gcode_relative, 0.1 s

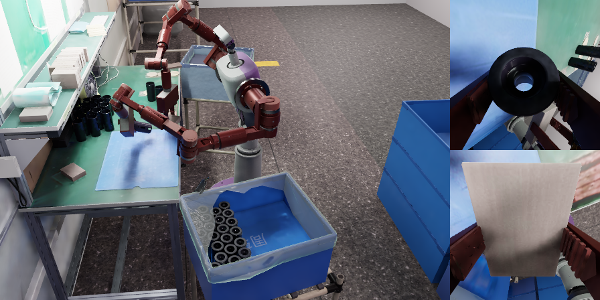R 436 -22 97, 0 0 -100, -58 -81 0, 61. L 624 19 111, -23 -62 -75, -15 -74 66, 50. Base. Camera 690 1765 1119, -24 -79 -56, -96 30 0

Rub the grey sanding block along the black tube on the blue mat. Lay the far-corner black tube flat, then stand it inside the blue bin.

T1 G91 G1 X-2.2 Y0.1 Z2.4 A-0.1 B0.1 C-3.8 S45.3
T2 G91 G1 X-8.3 Y6.0 Z-7.3 A3.9 B5.3 C4.0 S34.1
